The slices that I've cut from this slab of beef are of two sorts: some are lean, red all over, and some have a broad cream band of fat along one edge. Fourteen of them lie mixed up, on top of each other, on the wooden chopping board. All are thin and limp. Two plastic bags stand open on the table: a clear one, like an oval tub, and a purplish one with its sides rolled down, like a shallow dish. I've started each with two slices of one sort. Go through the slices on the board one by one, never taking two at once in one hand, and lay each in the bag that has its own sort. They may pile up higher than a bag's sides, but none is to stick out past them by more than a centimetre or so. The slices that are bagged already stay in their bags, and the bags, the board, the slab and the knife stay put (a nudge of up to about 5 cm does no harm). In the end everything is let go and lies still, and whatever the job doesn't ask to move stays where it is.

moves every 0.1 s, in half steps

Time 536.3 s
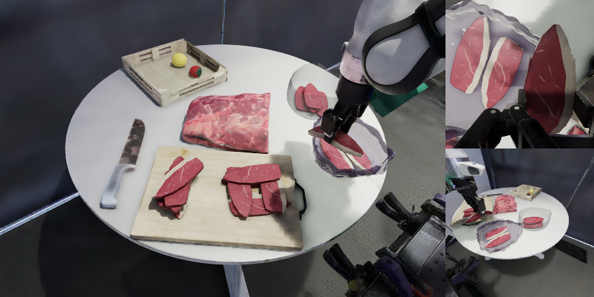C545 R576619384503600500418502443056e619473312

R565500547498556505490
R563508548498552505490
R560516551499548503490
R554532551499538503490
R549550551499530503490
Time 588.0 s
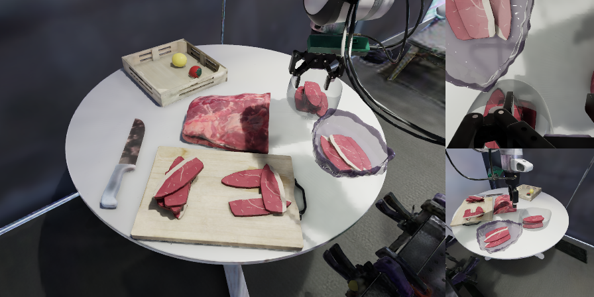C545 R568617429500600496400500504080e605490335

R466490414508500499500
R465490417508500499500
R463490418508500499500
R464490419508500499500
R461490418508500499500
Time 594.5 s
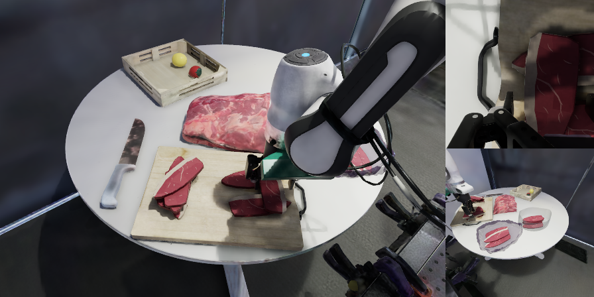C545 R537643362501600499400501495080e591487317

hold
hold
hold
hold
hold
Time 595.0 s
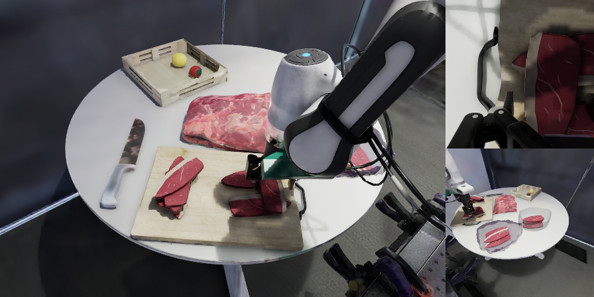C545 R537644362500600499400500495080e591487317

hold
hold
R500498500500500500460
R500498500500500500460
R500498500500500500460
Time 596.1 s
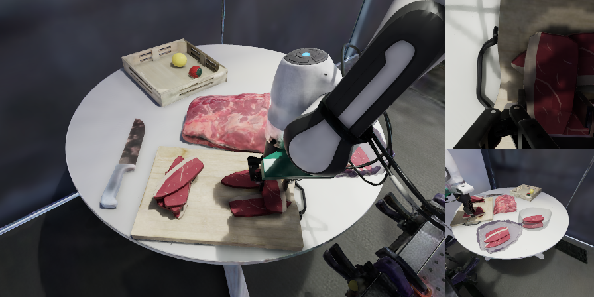C545 R536643362500600499400500494056e592487317

R510420505
R524400509
R539390508
R560394513
R573402515499496496490
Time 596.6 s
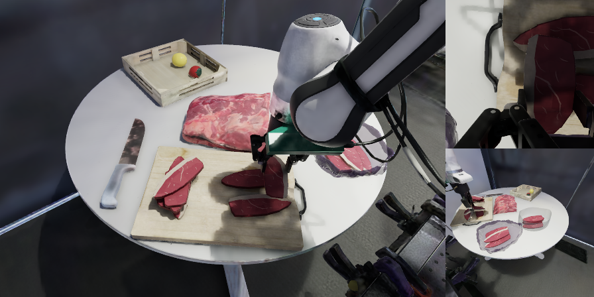C545 R538629367498600500400498495056e599480313

R586420521499492496490
R593436525498490494490
R598454527498490494490
R600466531498490494490
R600476531499488496490
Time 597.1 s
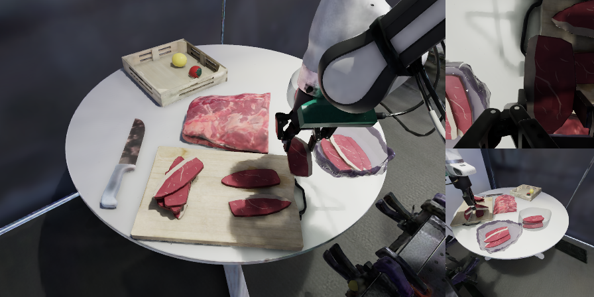C545 R551621375499600500401498490056e609475311

R598480532499488496490
R596482533499488496490
R593484531499488496490
R591484532499488496490
R590484533499490498490
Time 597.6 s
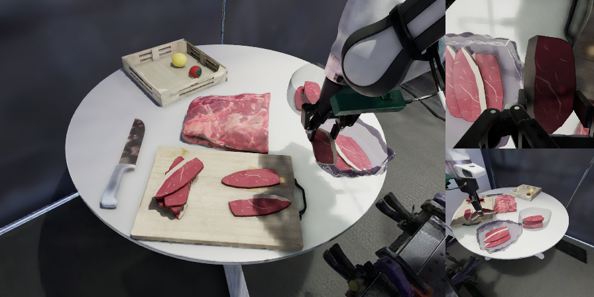C545 R567621385500600500401500483056e614474313

R590486533497490499490
R588486533497490499490
R585492532497490499490
R583498531497492499490
R578514530497494499490
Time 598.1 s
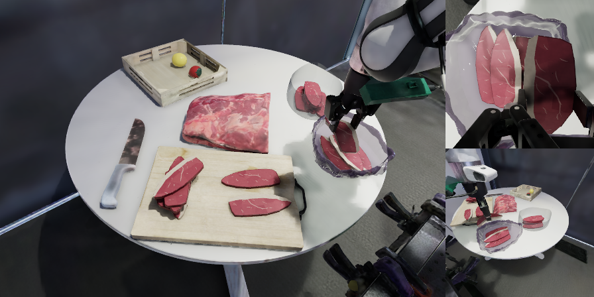C545 R583621393500600500403500477056e617475316

R574528530
R563550529
R551566531
R532576525
R517576519
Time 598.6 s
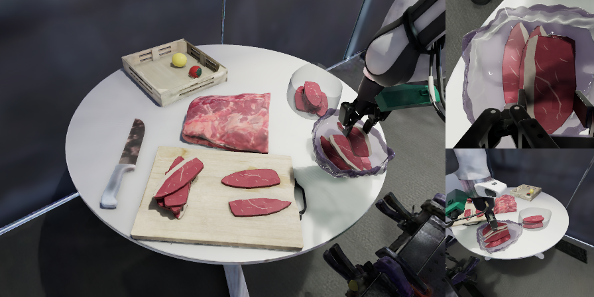C545 R594630397500600499403500476056e616478323

R505570515
R498548513
R498536511
R498528511
R497524510
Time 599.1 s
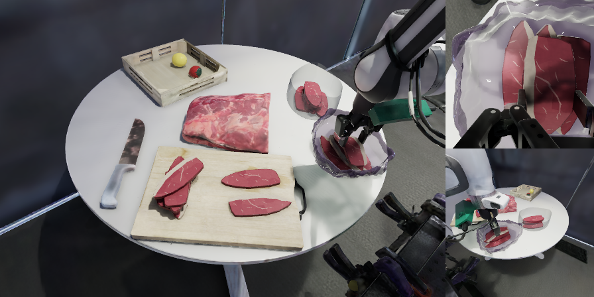C545 R595639398501600498403500476056e612483330

R497524510
R498522507
R498522507
R498522507
R498520507
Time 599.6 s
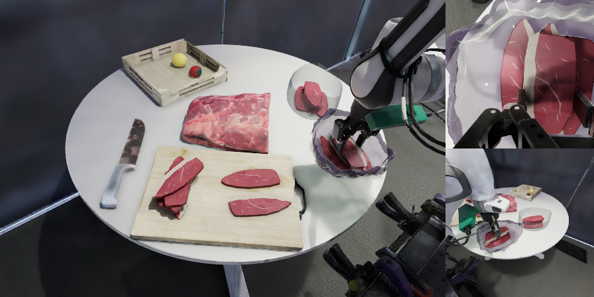C545 R595643398501600498403500476056e611485332

R498516507
R498510507
R498504507
R498500507
R498500505
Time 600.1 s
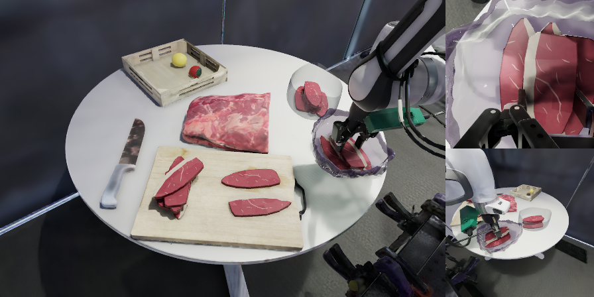C545 R595644399501600499403500476056e611487334

R498500505
hold
hold
hold
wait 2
R500500500500500500524
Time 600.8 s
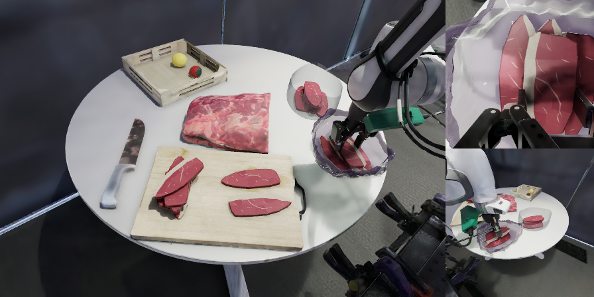C545 R595644399501600499403500476056e611487334

R500500500500500500524
R500488500500500500524
R499476498500500500516
R496448493500500500506
R493420486
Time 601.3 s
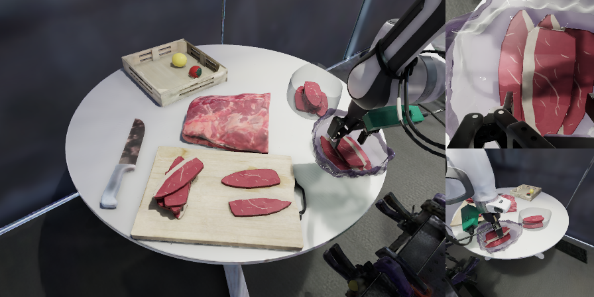C545 R594643400500600500403500476080e611487333

R482402472
R474394454
R460406433495494498500
R452420421495488498500
R447442413494476496500
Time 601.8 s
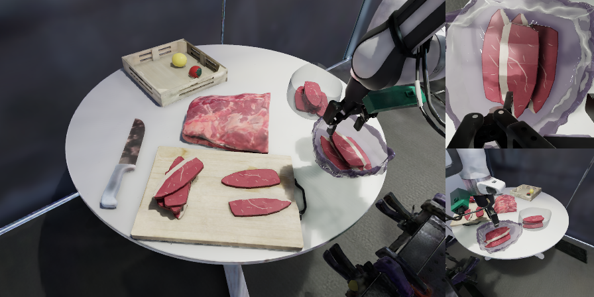C545 R584628397498600501405499470080e613479322

R446458411496466495500
R442472410496458495500
R442480412496452495500
R443484414496446495500
R444486418496444495500
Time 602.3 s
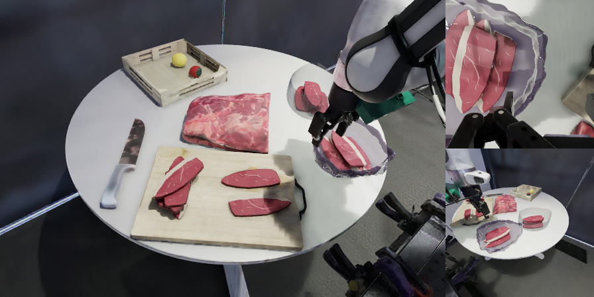C545 R569626384498600500417499444080e613476316

R445486422498444494500
R446486423498444494500
R446486423498444494500
R447486425499444496500
R447486427501444496500
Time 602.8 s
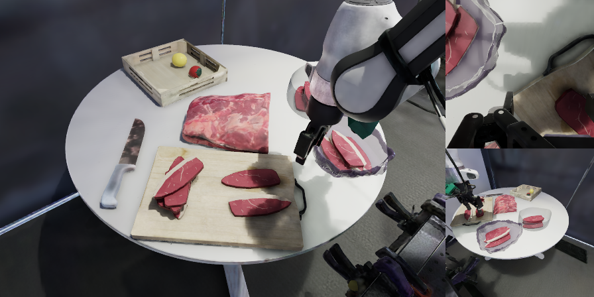C545 R555626372498600499441498419080e610476313

R446486430501444496500
R445486432501444496500
R442486435502444495500
R441490438502444493500
R439494441502444493500
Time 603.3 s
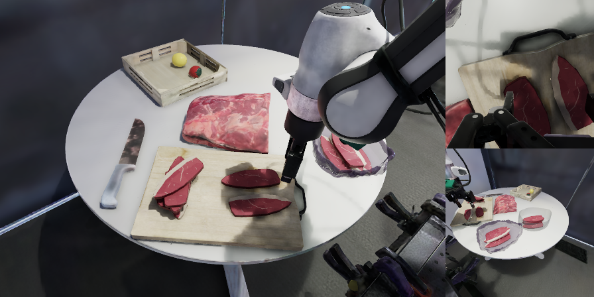C545 R541625359498600500473499404080e607476310

R462496458500460494500
R469504464499464492500
R472508469499464492500
R472510469501466491500
R481508475499474492500
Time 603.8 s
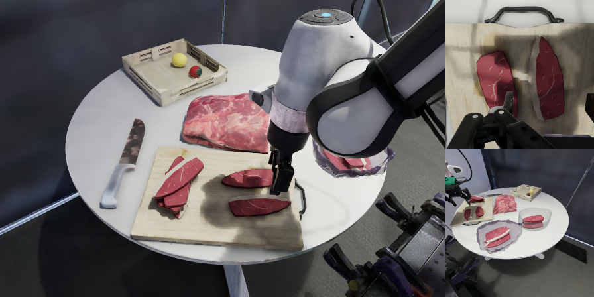C545 R532625352497600500495500400080e604477310

R485512480499480492500
R491514486501484491500
R494516487501486491500
R494516487501488491500
R494514489502488493500
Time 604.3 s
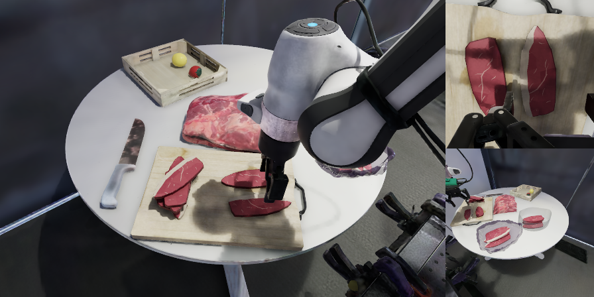C545 R529627348498600499504499400080e601478311

R494512489502490493500
R495512491502490493500
R495512491502490495500
R498508494501492496500
R503506497502494495500
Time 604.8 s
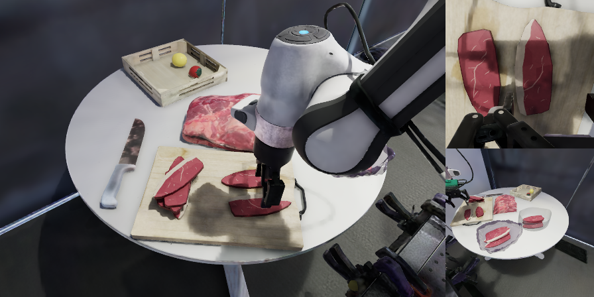C545 R527629347499600499508499400080e599480311

R504502501502496495500
R506502500502496495500
R506502500
R506502500
R506502500
